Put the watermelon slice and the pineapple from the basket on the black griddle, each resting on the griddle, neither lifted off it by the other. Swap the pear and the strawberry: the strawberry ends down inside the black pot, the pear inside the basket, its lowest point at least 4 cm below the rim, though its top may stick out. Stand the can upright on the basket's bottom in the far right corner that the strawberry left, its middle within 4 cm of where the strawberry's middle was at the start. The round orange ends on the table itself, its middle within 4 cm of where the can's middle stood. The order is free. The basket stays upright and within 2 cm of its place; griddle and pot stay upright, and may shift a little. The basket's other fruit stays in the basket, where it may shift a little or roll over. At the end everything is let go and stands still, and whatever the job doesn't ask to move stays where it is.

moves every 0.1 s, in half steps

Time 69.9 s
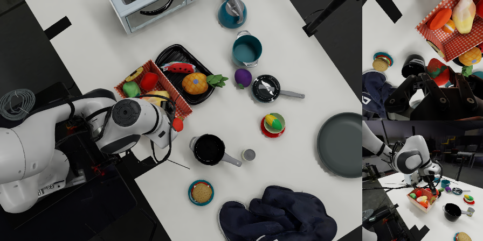C584 R495791279528596500505499600044e379674243

R571526475494490521490
R581528467496490523490
R569526477495492519490
R571532477495492519490
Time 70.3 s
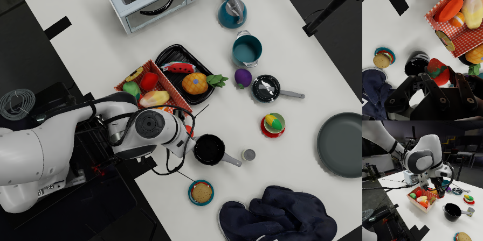C584 R503793273522598500503499600044e387675246

R573538474496492521490
R581542467496490523490
R568536473495492519490
R572544470496492521490
